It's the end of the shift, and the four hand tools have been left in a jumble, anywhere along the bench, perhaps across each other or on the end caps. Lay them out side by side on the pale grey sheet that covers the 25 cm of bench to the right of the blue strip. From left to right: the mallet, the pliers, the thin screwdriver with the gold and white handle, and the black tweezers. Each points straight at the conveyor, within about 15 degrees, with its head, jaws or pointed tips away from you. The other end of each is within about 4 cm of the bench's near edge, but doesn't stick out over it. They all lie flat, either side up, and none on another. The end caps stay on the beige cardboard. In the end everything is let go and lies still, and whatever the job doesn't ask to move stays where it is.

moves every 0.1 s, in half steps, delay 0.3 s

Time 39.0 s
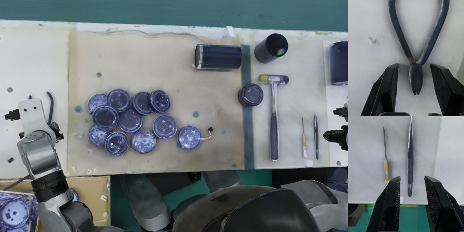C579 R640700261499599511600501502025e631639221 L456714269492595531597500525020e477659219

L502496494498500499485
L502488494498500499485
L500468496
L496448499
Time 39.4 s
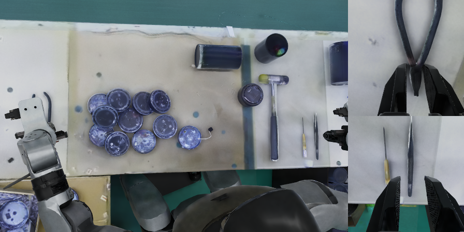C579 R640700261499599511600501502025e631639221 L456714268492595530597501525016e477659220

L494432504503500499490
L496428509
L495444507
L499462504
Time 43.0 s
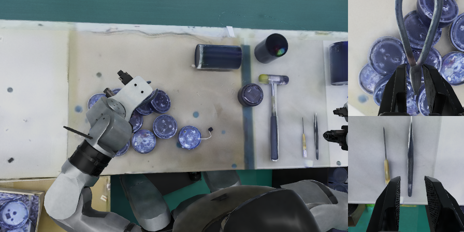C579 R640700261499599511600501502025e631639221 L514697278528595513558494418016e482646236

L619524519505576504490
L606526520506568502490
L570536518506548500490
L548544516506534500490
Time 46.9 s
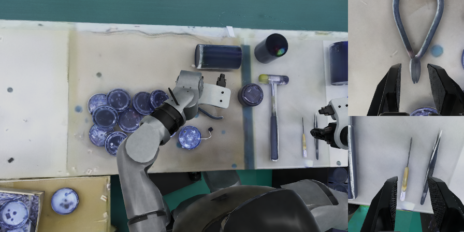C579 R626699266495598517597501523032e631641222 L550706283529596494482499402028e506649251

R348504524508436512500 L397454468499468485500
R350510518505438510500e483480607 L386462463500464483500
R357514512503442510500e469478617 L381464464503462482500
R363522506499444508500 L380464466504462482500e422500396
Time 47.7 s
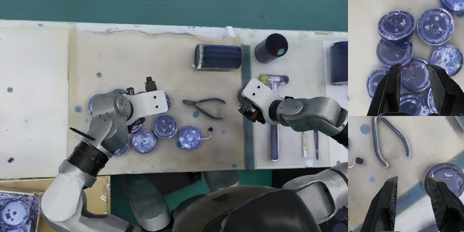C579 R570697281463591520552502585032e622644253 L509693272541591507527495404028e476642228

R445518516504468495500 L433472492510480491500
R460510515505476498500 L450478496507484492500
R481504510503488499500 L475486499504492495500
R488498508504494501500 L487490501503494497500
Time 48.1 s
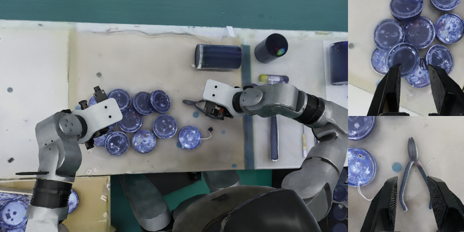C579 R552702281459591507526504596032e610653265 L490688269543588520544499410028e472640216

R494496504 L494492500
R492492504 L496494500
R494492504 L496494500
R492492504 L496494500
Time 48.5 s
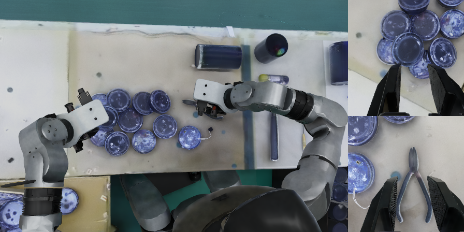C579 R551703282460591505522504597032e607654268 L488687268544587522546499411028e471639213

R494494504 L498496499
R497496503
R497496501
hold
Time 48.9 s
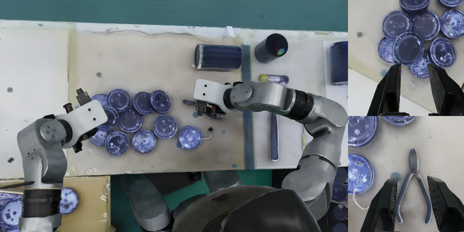C579 R550703282459591506521504598032e607654268 L487687268544587523547499412028e471639213

hold
hold
hold
R499510502501500498500
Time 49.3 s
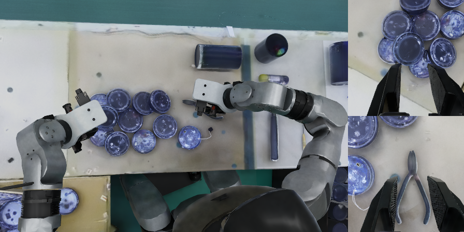C579 R550702282459591506521503598032e606654268 L487686268544587523547499412028e471639213

R497520501
R497540501501498496500
R496554500502498494500
R497556501502498494500
R501550503
R504534501
R503524499501498498500
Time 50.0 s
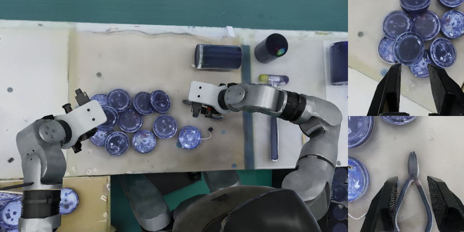C579 R549710282461592506519501598032e605656268 L487686268544587523547499412028e471639213

R501512498
R501508498
R501506496
R501506496
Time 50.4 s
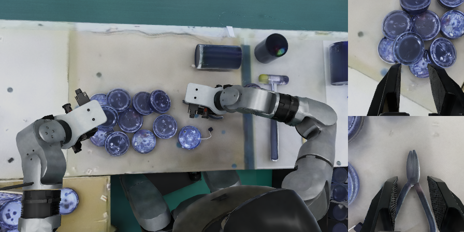C579 R549714283462592507519500598032e604658267 L487686268544587523547499412028e471639213

R501506496
R501506496
R503506497
R503506497
R503504497
R504504495
R503504497
R503504497
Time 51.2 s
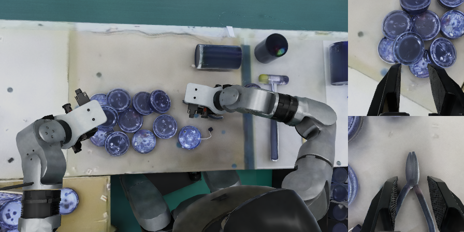C579 R549714283461592507518500598032e604658267 L487686268544587523547499412028e471639213

R503504497
R503504497499502497468
R503502497499502497468
R505502498499502497482
R504502500499500497485
R504494500501500498485
R504488500500500500486
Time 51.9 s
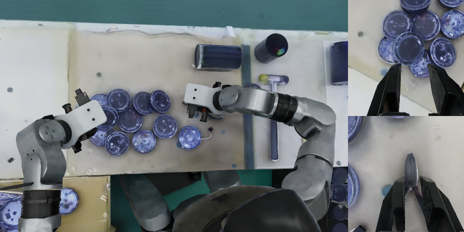C579 R548714283461592507518500598015e604658267 L487686268544587523547499412028e471639213

R504466500
R499448502500500506490
R490434503501500509490
R488430504502500511490
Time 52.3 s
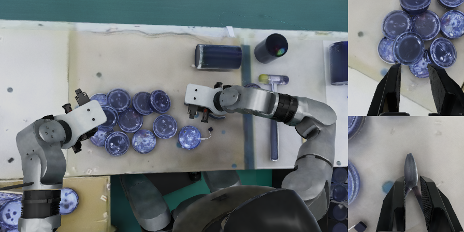C579 R550713282464593506519501598015e604657267 L487686268544587523547499412028e471639213

R489442502501498509490
R492456504502498507490
R490472503502500505490
R492482504
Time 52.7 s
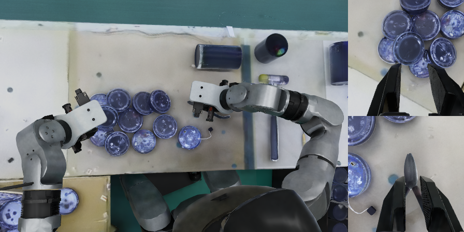C579 R550704282461592506519502598015e605655268 L487686268544587523547499412028e471639213

R492486504
R492488504
R492490504
R492490504
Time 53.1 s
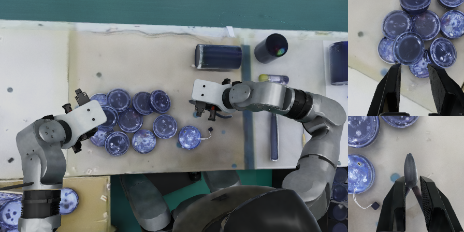C579 R550702282461592506520502598015e606653269 L487686268544587523547499412028e471639213

R494492504
R494494504
R497496503
hold
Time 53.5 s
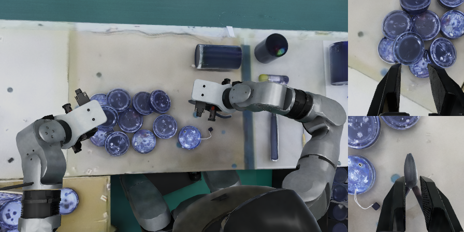C579 R549701282460591506519502598015e606653269 L487686268544587523547499412028e471639213

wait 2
R514500497500506500490
R528498493499514502490
R559496484497532501490
R581494477497546503490
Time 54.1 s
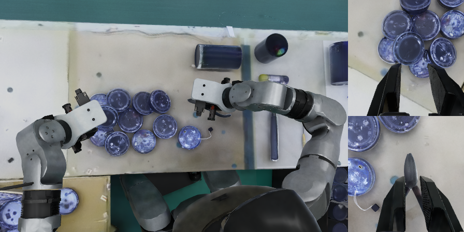C579 R549700283459591507520501598015e608653267 L487686268544587523547499412028e471639213

R599490471498558506490e592460415
R599482475502562507490e589428401
R591480479505560510490
R581480483506560513490
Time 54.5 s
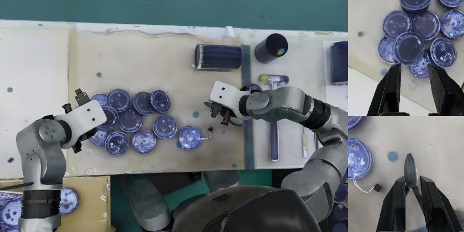C579 R566702279464592515546503589015e618651257 L487686268544587523547499412028e471639213

R589478497514564509490
R602478506516570504490
R626486505515576495490
R641498495508580490490
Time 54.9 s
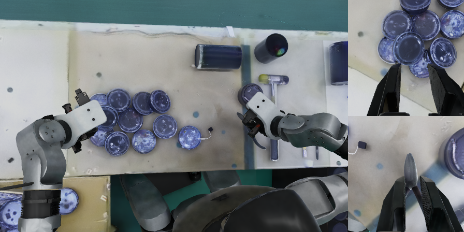C579 R584702271470592526577508563015e629641236 L487686268544587523547499412028e471639213

R634512484500574489490
R623522480497568490490
R589536480494550493490
R565548480491536495490
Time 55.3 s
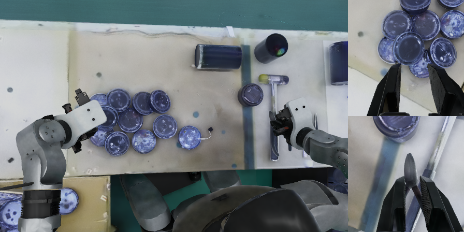C579 R606701271488590542598503520015e630642217 L487686268544587523547499412028e471639213

R537554482489518496490
R523554479489510496490
R515544478489504496490
R510532478491502496490
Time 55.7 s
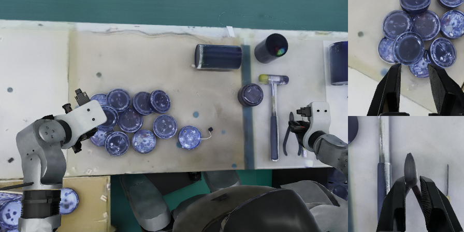C579 R617707271500590543600502497015e628645213 L487686268544587523547499412028e471639213

R510522480493502497490
R507516481494502498490
R507512481494502498490
R506508483494502498490
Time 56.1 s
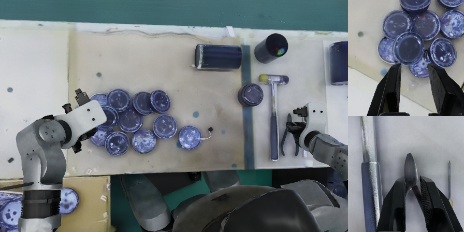C579 R618712270501591541600501496015e628648213 L487686268544587523547499412028e471639213

R506506485494500498490
R506506483494500498490
R506506485
R505504491
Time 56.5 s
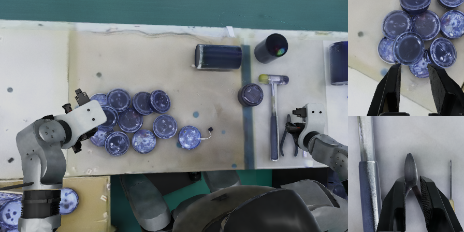C579 R618712270501591541600501496015e627649213 L487686268544587523547499412028e471639213

R501502496
hold
hold
hold
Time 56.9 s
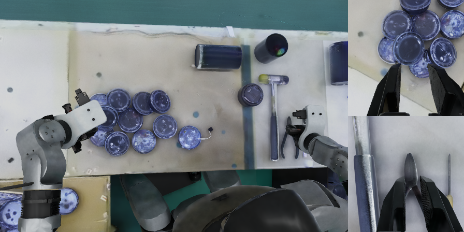C579 R619713268502592539600500495015e627648213 L487686268544587523547499412028e471639213

hold
hold
R500500500500500500514
R500500500499500502514
R500500500500500500511
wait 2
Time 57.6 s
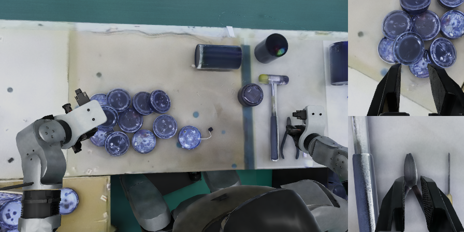C579 R619713268502592539600500496026e627648213 L487686268544587523547499412028e471639213

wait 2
R500494500
R500486500
R499468502504500501500
R499452504506500502500
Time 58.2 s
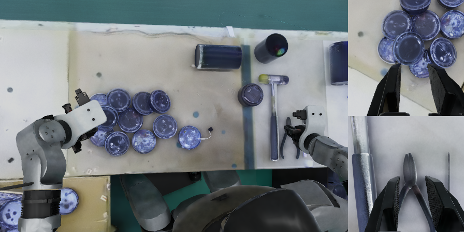C579 R619713268502592538600499496027e628647213 L487686268544587523547499412028e471639213

R504434506512500502500
R509420510516500502500
R515420512523500500500
R517428513523498500500
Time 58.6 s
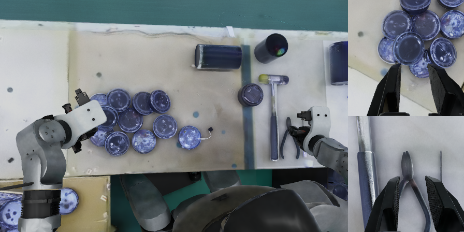C579 R620706267503592540600499495027e627643210 L487686268544587523547499412028e471639213

R517446513522498500500
R517460511516498497500
R510478508509500499500
R507490505
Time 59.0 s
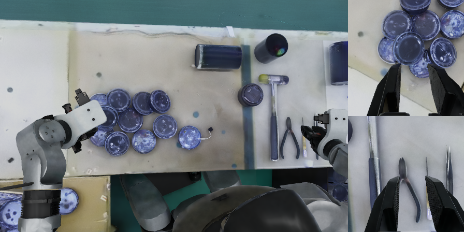C579 R623694267502586550600501495027e626638204 L487686268544587523547499412028e471639213

R503496503
R504498501
R504498501
R504498501
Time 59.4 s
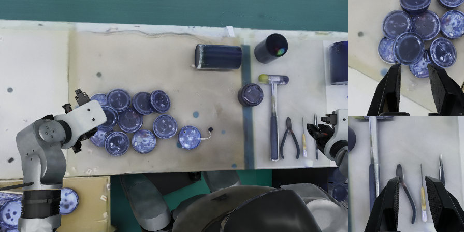C579 R624692268502585553600501495027e625637203 L487686268544587523547499412028e471639213

R504498501
R504498501
hold
hold
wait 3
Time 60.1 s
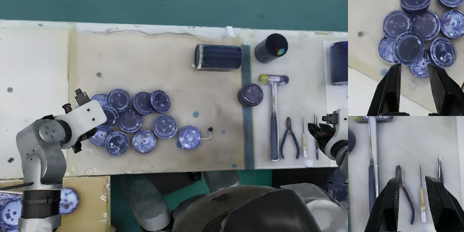C579 R624692268502584554600501495027e625637203 L487686268544587523547499412028e471639213

hold
hold
hold
hold
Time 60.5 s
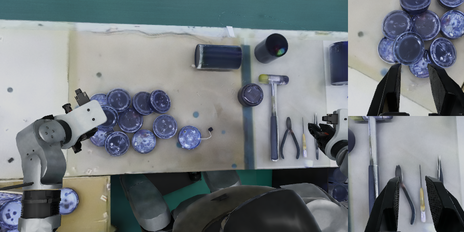C579 R624692268502584554600501495027e625637203 L487686268544587523547499412028e471639213

hold
hold
hold
hold
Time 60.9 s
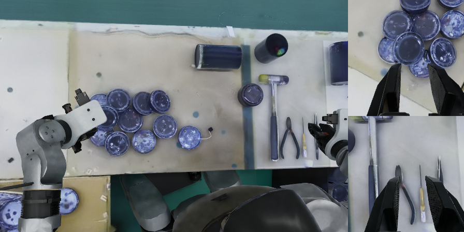C579 R624692268502584554600501495027e625637203 L487686268544587523547499412028e471639213

hold
hold
hold
hold
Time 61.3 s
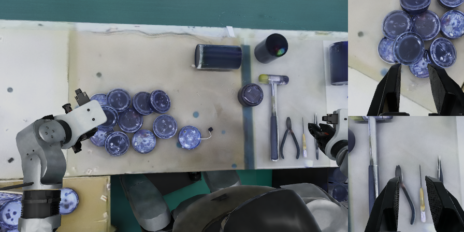C579 R624692268502584554600501495027e625637203 L487686268544587523547499412028e471639213

done
